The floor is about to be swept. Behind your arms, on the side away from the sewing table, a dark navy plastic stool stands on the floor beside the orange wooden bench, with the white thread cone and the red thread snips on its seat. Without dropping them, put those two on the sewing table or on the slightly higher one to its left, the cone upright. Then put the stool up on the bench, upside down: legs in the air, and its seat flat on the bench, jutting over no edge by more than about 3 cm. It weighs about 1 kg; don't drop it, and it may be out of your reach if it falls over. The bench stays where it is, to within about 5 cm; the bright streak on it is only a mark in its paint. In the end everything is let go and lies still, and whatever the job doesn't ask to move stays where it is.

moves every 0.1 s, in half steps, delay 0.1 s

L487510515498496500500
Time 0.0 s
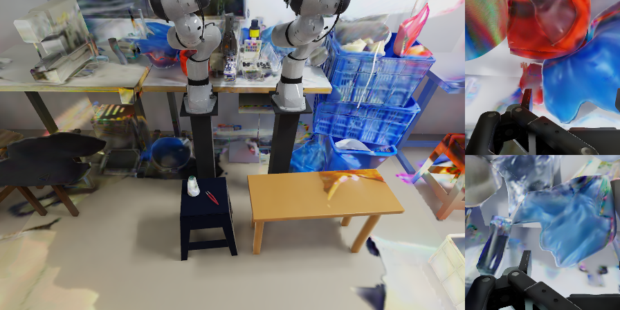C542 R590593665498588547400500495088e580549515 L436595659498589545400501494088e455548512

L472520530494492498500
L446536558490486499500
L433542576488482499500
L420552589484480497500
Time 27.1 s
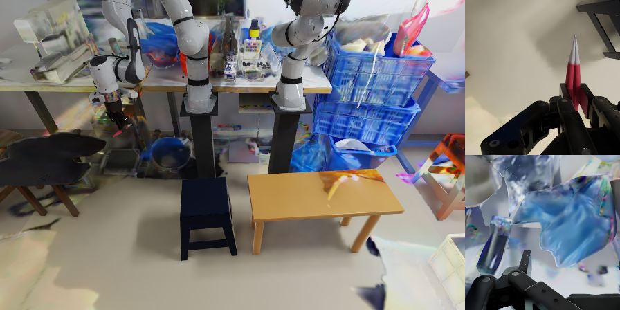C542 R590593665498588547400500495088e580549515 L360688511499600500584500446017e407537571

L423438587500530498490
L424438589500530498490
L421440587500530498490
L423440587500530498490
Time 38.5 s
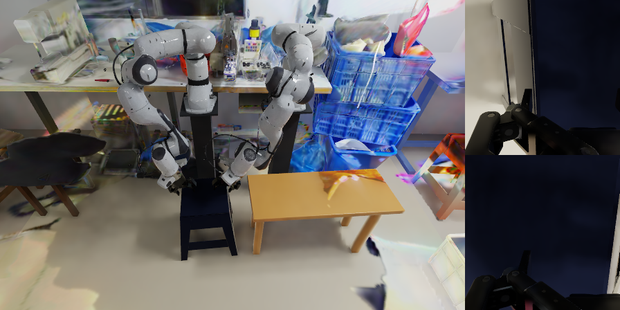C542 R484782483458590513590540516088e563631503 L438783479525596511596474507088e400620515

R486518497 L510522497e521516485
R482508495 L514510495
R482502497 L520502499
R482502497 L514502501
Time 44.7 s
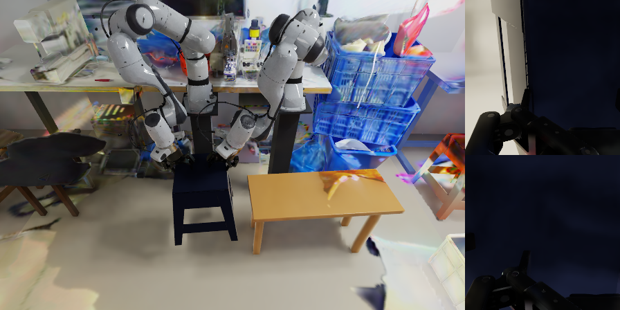C542 R481726476460591512591538514088e562577502 L441727473523597511597476506088e403568521

R471392492 L530402496
R471392492 L530402494
R471394492 L530402494
R471394492 L530402494500502496500
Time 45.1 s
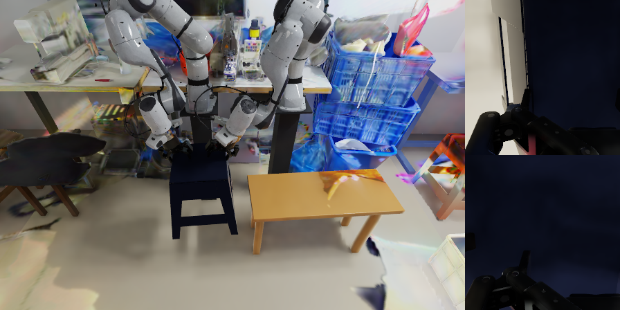C542 R481707474460591513591538514088e566562508 L441708471524597511597476506088e405554532

R471394492500502504500 L530404494
R471394492 L530404494
R471394492 L530404492502500494500
R472394494 L530402492502500494500
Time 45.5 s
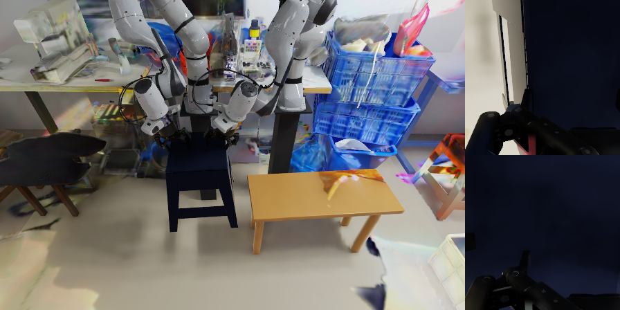C542 R482690472461591513592537513088e569550516 L441691470523597510597476505088e409543541

R474394494 L530402492502500494500
R474394494 L529404490
R485406491 L541414489e548460537
R495418490 L551424489e546468529
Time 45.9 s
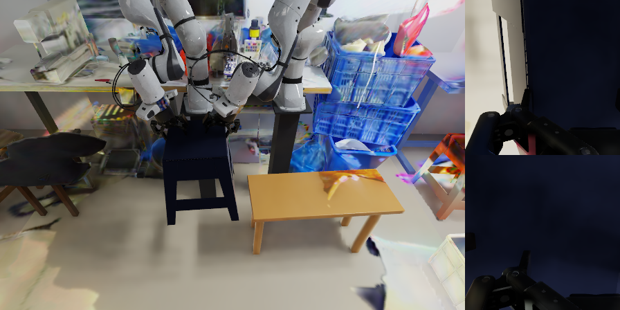C542 R482671470461591513592537513088e573540526 L442673468524597510597476504088e416534551

R511440489 L569444486
R517454489 L575458485
R523470488 L579476485500502494500
R525476488 L581482485
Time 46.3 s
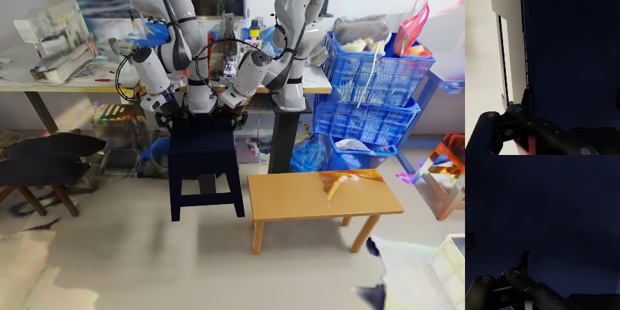C542 R492661467461591513592537513088e577534533 L452662465524597510597475504088e424530554

R527484488 L585490485
R529488490 L585494485
R527490488 L585494483
R525488488e520498505 L583494483
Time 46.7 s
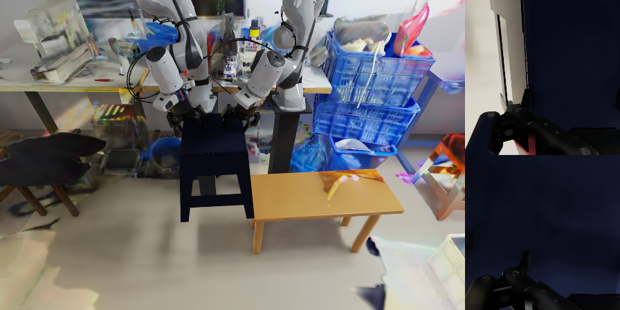C542 R505661465461591513592537514088e581532536 L464662463524597510597476504088e427529550

R525488488 L583494483
R527488490 L585494485
R527490490500502504500 L587494484
R528488492 L585494487
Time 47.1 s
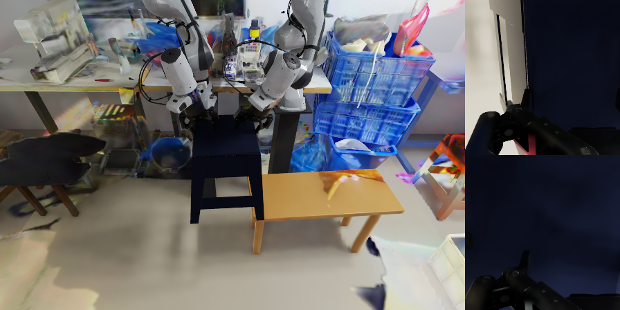C542 R517662463461591514592537513088e585531538 L476662461524597510597476504088e430530545

R528490492 L587494488500502494500
R530492494 L590494490500502494500
R528492496 L588494490500500494500
R528490498 L588494492500500494500
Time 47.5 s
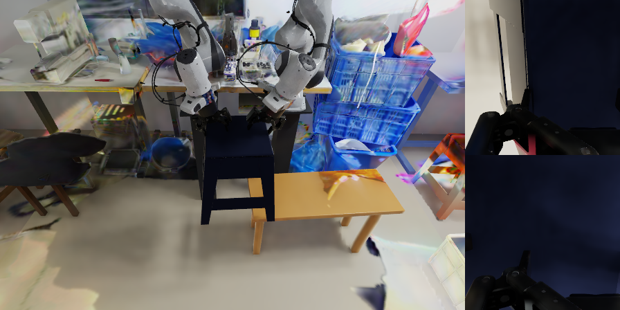C542 R528662462461591514592537513088e587530540 L487663460524597510597476504088e433531541

R528490500 L588494494500502494500
R528492500 L588494496
R528494502 L588492496
R528494504 L588492498
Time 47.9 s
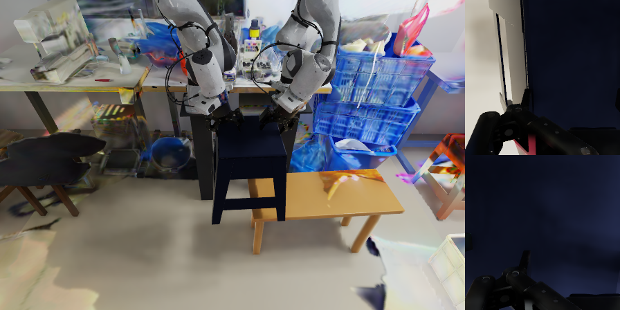C542 R542663462461591514592537513088e589529543 L501663460524597511597476503088e436532536

R528492506 L588494500
R526492506 L588494502500500494500
R527494508 L586494504500500494500
R527496510 L586492504498502494500e529506480
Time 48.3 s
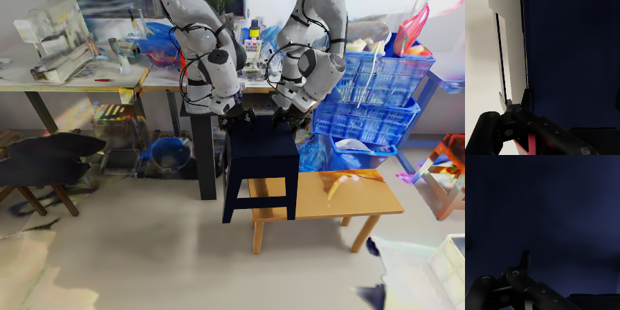C542 R554664464461591514592537513088e590528546 L514664462524596511597475504088e441533532

R527496512 L589492508498502494500e531504482
R527494512e509496513 L587492508
R525494512e509496511 L587490510
R527496512 L587492508498502494500
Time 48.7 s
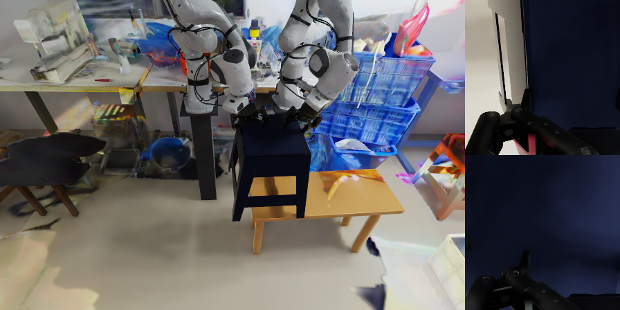C542 R565664466461591513592537513088e592527548 L524664464524596511597475503088e445534530

R527496514500502504500 L587492510498502494500
R527496514 L587492510500502494500
R527496512 L587492510
R527498512 L587492508500500494500
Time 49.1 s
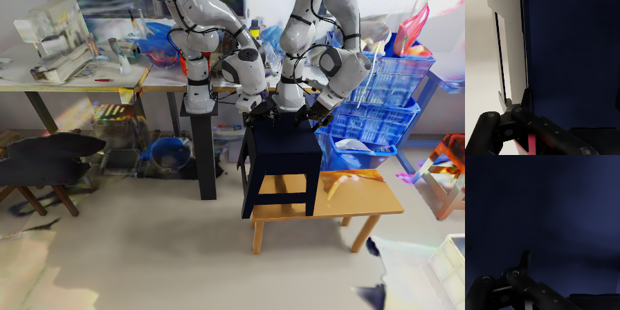C542 R579665470462591513592537513088e593526551 L538665468524596511597475503088e451535527

R521498511 L581490507498500494500
R517496509 L577490507498502494500e504524470
R504494506 L564490504498502494500e496524468
R498494504 L558490502499502492500
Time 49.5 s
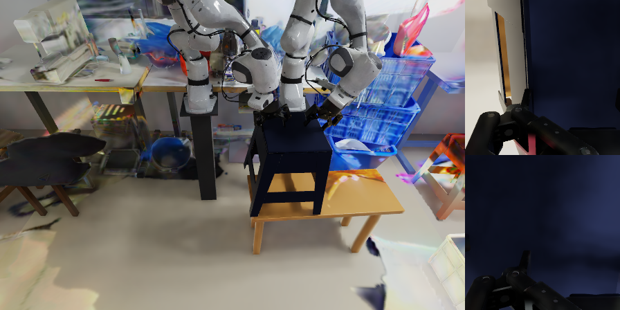C542 R588666473462591513592537513088e595526552 L548666471524597510597476503088e453537523

R482494501 L542486497499500492500
R476494498 L536484498
R470494496 L530486496
R470494496 L530486496
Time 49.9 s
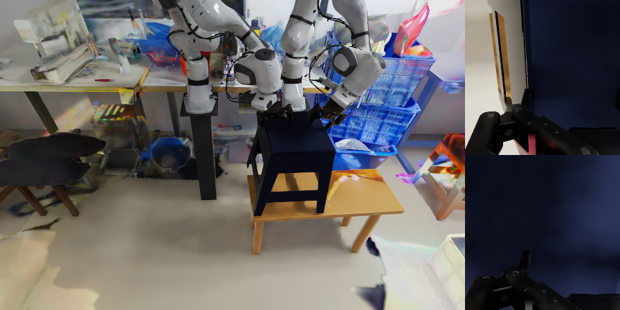C542 R590666473462591513592537512088e595526552 L549666471524596511597475503088e453539521

R470494496 L530486496
R470494496 L530486496
R470494496 L530486496
R470494496 L530486496
R470494496 L530486496
R470494496 L530486496
R470494496 L530486496
R470494496 L530486496
R470494496 L530486496
R472496496500502504500 L530488496498502494500
R472500498498502504500 L530492496496502494500
R472504498496500504500 L532496496493500492500
R472506500494500504500 L530498496492500493500e491514485
R472504498494500504500 L530498496492502493500e487516483
R474504498494500502500 L532498496493502492500
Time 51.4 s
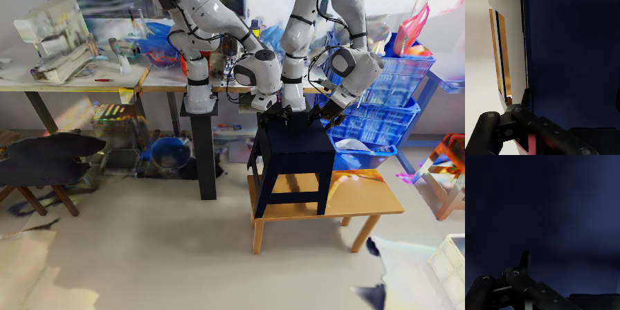C542 R590668474462592510592537511088e595526552 L550668471524597507597476504088e453540520

R474504498 L530496496493500490500
R474504500496500504500 L530492498493500492500
R472498498 L530490496495502492500e495510490
R472496496 L530486496498502494500e493510488
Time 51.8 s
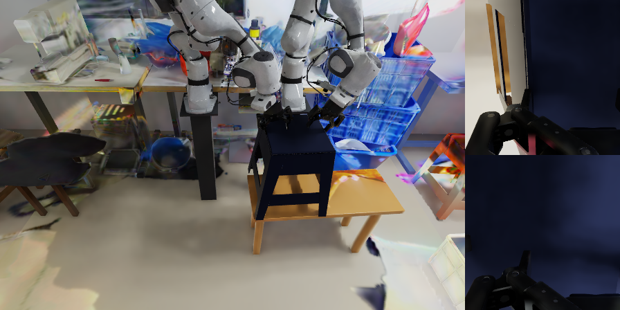C542 R590669474463592507592537510088e595526552 L550670472525597504597475505088e451541519

R472494496 L530486494498500494500
R472494496 L530484496498500494500
R472496496 L530484496498500494500
R472496496 L530484496499500492500
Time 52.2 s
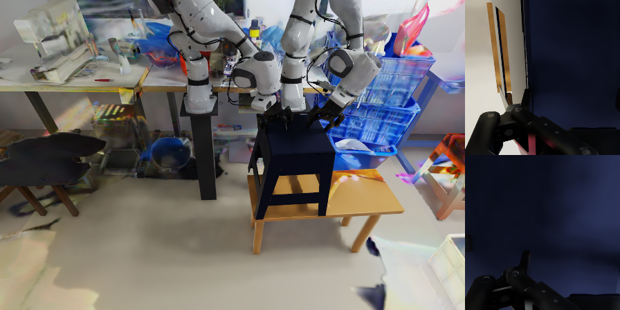C542 R590669474463593507593537510088e594526553 L550670471525597504597475505088e451542518

R472496496 L528484496499500492500
R472496496 L528484496499502492500
R472496496 L528484496498502494500
R472496496 L530484496498500494500
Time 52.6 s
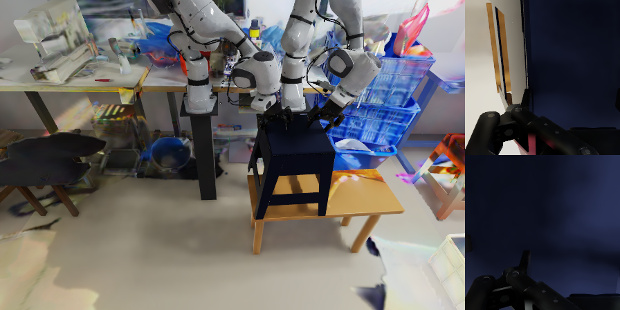C542 R590669474463593507593537510088e594526553 L550670471525597504597475505088e450542518

R472496496 L530484496498500494500
R472496496 L530486496500500494500
R472496496 L530486496500500494500
R471496492 L530486492497500492500
